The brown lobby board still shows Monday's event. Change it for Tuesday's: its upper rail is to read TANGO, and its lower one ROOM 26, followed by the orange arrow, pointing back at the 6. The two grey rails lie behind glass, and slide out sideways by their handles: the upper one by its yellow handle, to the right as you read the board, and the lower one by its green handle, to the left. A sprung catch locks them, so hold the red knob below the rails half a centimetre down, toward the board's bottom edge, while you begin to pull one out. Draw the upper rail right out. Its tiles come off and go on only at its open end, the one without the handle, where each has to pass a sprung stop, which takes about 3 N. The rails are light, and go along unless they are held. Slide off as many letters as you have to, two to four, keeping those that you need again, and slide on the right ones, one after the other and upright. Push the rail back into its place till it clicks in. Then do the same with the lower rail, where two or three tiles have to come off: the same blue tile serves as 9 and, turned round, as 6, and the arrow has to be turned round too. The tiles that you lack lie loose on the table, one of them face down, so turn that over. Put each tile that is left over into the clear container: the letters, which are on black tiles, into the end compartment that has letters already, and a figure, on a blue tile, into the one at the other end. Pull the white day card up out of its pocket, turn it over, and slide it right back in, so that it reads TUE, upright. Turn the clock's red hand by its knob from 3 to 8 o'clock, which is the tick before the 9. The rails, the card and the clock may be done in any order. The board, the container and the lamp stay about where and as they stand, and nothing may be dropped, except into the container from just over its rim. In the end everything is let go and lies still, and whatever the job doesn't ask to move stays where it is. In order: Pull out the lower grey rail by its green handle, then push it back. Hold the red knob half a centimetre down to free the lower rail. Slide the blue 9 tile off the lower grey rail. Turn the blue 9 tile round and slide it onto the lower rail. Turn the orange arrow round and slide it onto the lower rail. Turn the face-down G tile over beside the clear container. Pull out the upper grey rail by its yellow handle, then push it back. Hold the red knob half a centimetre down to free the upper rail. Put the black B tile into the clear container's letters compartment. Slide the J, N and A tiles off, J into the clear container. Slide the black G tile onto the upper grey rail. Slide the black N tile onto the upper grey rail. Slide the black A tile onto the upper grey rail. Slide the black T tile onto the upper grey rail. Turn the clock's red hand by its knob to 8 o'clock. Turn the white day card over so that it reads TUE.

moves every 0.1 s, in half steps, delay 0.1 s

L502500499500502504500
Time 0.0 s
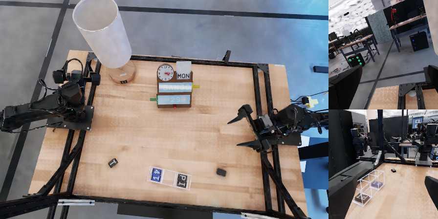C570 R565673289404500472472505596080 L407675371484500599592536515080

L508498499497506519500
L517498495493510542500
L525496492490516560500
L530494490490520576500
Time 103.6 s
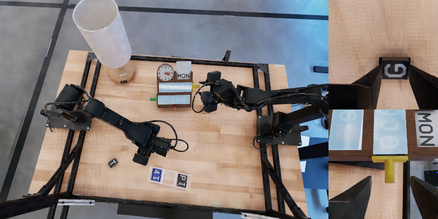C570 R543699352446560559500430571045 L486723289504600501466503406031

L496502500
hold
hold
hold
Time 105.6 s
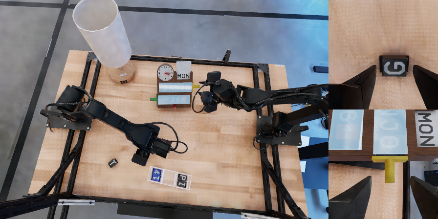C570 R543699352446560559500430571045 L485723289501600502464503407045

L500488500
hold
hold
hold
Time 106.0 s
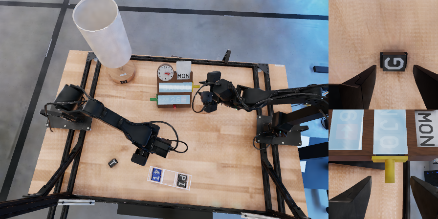C570 R543699352446560559500430571045 L485721289501600502464503407045

hold
L510500509505500496500
L528498532513500484500
L552492558524500469500
L565484579533498460500
L566476585537496459500
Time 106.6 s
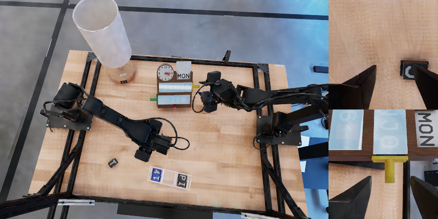C570 R543699352446560559500430571045 L491719296515598513466518408045

L553472576533494465500
L532478552523494477500
L512490523509498490500
L502498506
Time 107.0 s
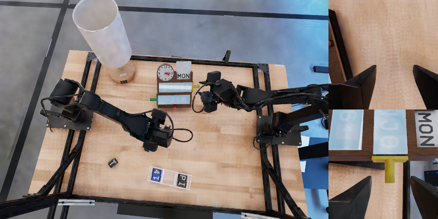C570 R543699352446560559500430571045 L500714309534588532475541413045

hold
hold
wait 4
L514498512507498495500
L542492543521494483500
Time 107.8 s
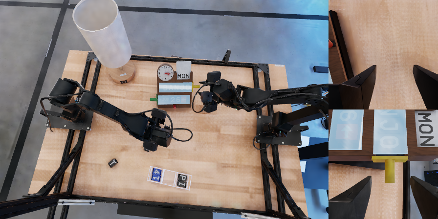C570 R543699352446560559500430571045 L501714309535588532475542413045

L568484580536486468500
L572474602545480462500
L555470596543478467500
L532478567530484479500
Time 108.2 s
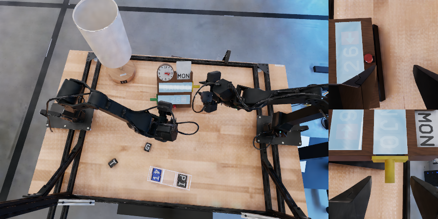C570 R543699352446560559500430571045 L514709327548565559497568427045

L511490528513492490500
L500500506
hold
hold
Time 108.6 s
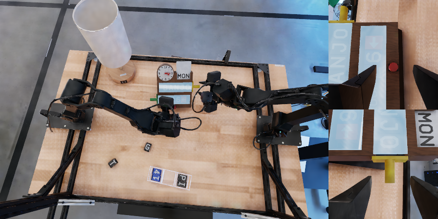C570 R543699352446560559500430571045 L515707330549559564502572431045

hold
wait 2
R498502505500500500483 L502506506500500500479
R492506508500500500483 L504512509500500500479
R490508508500500500489 L505512513500500500487
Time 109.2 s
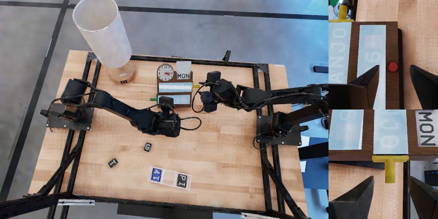C570 R543700352447560559500430571035 L515708331549559564503572431031

R492506508 L503512512
R492506506 L504510509
R494506507 L504510509
R493506505 L505508507
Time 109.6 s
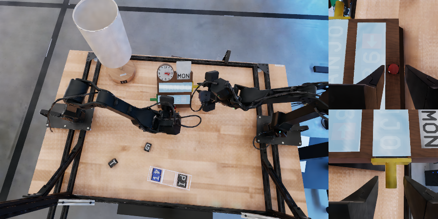C570 R541702353447560559500430571028 L516711333549559564503572431024

R496504506 L503506507
R495502504 L502506506
R495502504 L502506506
R495504504 L502506506
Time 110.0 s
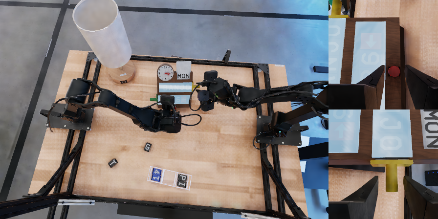C570 R540702354447561559500430571028 L517712334549559564503572431024

R496502502 L503502503
L502504499
L501504497
L501502497
